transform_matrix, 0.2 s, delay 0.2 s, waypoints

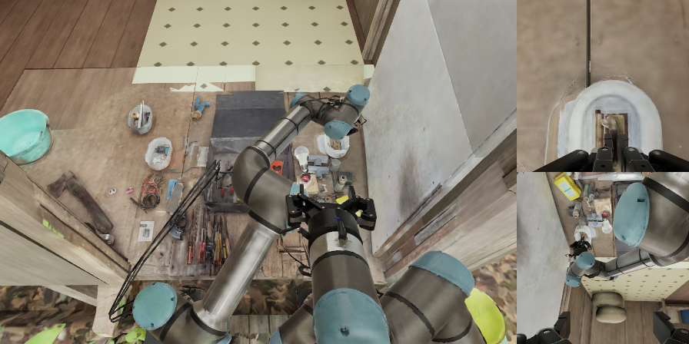R 146 -164 566, 86 -10 -50, 9 100 -5, 87. L 689 -369 50, 20 0 -98, -2 -100 0, 9. Camera -145 -39 1086, 54 1 -84, 0 -100 -1
right matrix: -0.500 0.086 0.862 0.146 0.001 0.995 -0.098 -0.164 -0.866 -0.048 -0.498 0.566; gripper: 0.087
left matrix: 0.979 -0.020 0.202 0.689 -0.020 -1.000 -0.003 -0.369 0.202 -0.001 -0.979 0.050; gripper: 0.009

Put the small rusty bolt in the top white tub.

left matrix: 0.979 -0.023 0.204 0.688 -0.023 -1.000 -0.002 -0.368 0.204 -0.003 -0.979 0.049; gripper: 0.003
